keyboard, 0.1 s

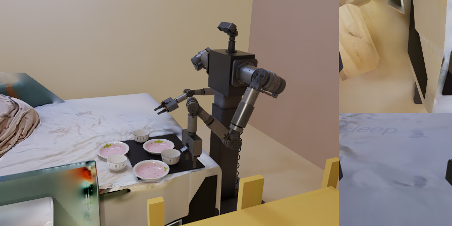R -95 793 2208, -87 40 -29, -33 -1 95, 80. L 111 775 1383, -1 100 2, -36 -2 93, 80. Camera 905, 0 34 94, 100 0 0

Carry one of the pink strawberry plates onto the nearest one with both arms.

R> a2 r3 s2 x40 L> i2 e1 j2 x40
